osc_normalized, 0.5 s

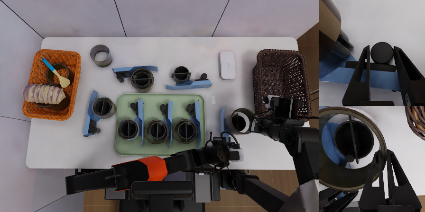R 230 -349 117, 26 -3 -96, -14 -99 0, 5. L 140 -280 53, 18 -82 -55, -98 -10 -16, 27. Camera 145 4 847, 20 1 -98, 1 -100 -1

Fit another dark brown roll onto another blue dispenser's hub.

[-0.010, -0.017, -0.126, -0.001, 0.001, 0.002, 1.00, 0.000, 0.000, 0.000, 0.000, 0.000, 0.000, 1.00]
